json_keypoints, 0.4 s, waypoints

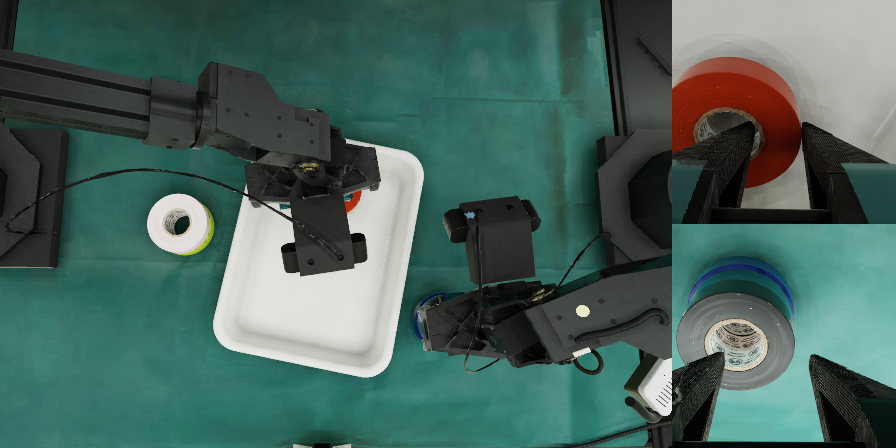R -152 -177 83, 0 1 -100, 14 -99 -1, 45. L 9 11 34, -1 -2 -100, -16 99 -2, 24. Camera -137 3 676, 16 -3 -99, 1 -100 3
{"right": {"points": [-151.9, -178.8, 203.4, -156.3, -145.0, 83.8, -146.9, -209.7, 83.0]}, "left": {"points": [10.2, 12.9, 154.4, 6.0, 32.8, 34.1, 12.9, -11.0, 34.8]}}

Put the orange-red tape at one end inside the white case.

{"right": {"points": [-152.4, -182.7, 179.2, -157.3, -149.7, 59.2, -148.0, -215.3, 59.1]}, "left": {"points": [9.4, 13.0, 143.3, 6.0, 27.2, 23.2, 10.8, -2.8, 23.4]}}
